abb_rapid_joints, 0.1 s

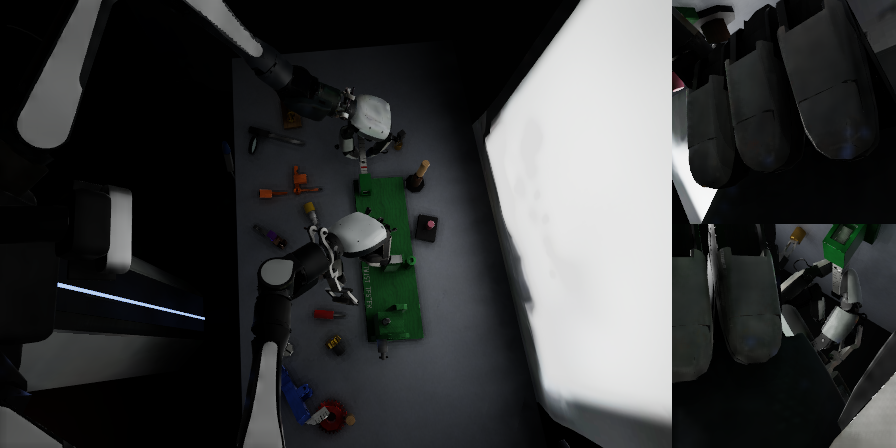R joints -26 -94 58 -102 -50 11, 436 25 82, 11 6 -99, -81 -57 -12, 95, tips 28 134 69, 31 10 79, 22 72 5, 35 72 -11, 50 70 -24. L joints 55 -60 76 -29 -29 59, 469 286 33, -6 -70 -71, 100 -5 -3, 13, tips 38 -90 69, 37 -51 71, 19 -71 12, 34 -70 -2, 41 -78 -26. Camera 358 -130 866, 3 29 -96, 99 -11 0
T_ROB_R: MoveAbsJ [-26.1,-94.3,57.7,-101.8,-49.6,10.6], vmax, fine, tool0;
T_ROB_R: g_MoveTo 95.0;
T_ROB_R: Set_thumb [27.6,134.4,68.7];
T_ROB_R: Set_index [30.6,10.3,78.7];
T_ROB_R: Set_middle [21.9,72.2,4.6];
T_ROB_R: Set_ring [35.0,72.3,-10.7];
T_ROB_R: Set_little [50.5,69.7,-23.8];
T_ROB_L: MoveAbsJ [54.9,-59.6,75.6,-28.9,-29.2,58.8], vmax, fine, tool0;
T_ROB_L: g_MoveTo 12.7;
T_ROB_L: Set_thumb [37.8,-90.4,69.4];
T_ROB_L: Set_index [36.5,-50.6,70.5];
T_ROB_L: Set_middle [19.4,-70.6,11.9];
T_ROB_L: Set_ring [34.3,-70.1,-2.3];
T_ROB_L: Set_little [41.0,-78.0,-26.3];

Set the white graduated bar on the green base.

T_ROB_R: MoveAbsJ [-26.7,-94.8,57.6,-102.8,-50.7,11.0], vmax, fine, tool0;
T_ROB_L: MoveAbsJ [54.4,-59.8,75.4,-29.2,-28.8,59.6], vmax, fine, tool0;
T_ROB_L: g_MoveTo 0.0;
T_ROB_L: Set_thumb [37.8,-90.5,69.4];
